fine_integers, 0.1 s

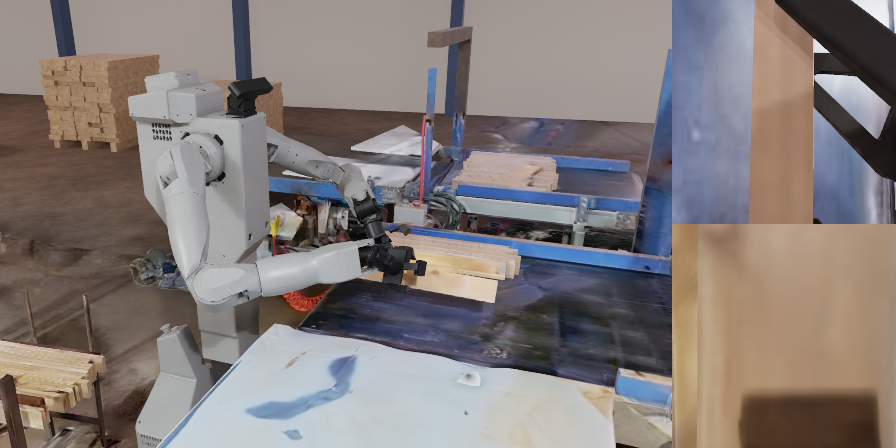R 674 -52 118, 38 76 -53, -1 -57 -82, 89. L 602 -33 124, 52 -48 -71, -1 -83 56, 18. Head -10 44. Camera 1026 -1669 877, -32 88 -34, 94 34 0
67414,-5225,11768,-21428,2277,-4150,8923,60194,-3323,12370,24628,2047,6906,1789,-1782,7594

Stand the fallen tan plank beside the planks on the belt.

67306,-6277,12620,-21467,2316,-4087,9000,60296,-2660,12462,24509,2003,7005,412,-1781,7583
